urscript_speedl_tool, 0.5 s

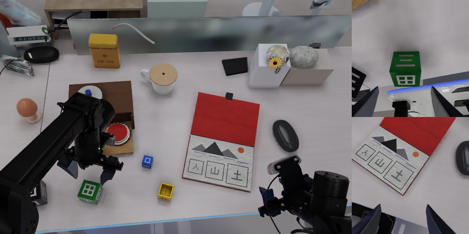R 295 732 229, -24 76 60, 93 0 38, 59. L -175 783 254, -8 94 -33, 97 0 -24, 70. Camera 865, 6 86 50, 100 -7 0

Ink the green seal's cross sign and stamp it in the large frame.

speedl(in_tool([-0.008, 0.104, -0.046, -0.28, 0.00, 0.33]), a=5) # right
rq_move(82) # right
speedl(in_tool([-0.001, 0.000, 0.001, 0.00, 0.00, 0.00]), a=5) # left
rq_move(51) # left
